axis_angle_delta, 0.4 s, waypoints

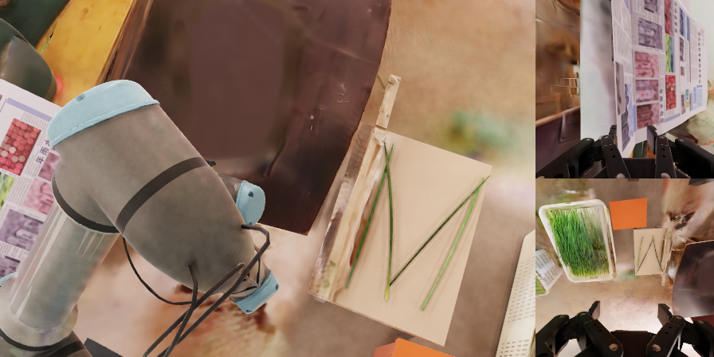R 380 -329 598, 47 4 -88, -2 100 3, 88. L 389 493 121, -4 92 -40, -8 40 91, 49. Camera 163 53 1363, 25 13 -96, 46 -89 0

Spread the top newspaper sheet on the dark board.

left position: -4.9 -0.8 -0.3; rotation: -0.37 -0.58 0.72 0.7; gripper: 3.7
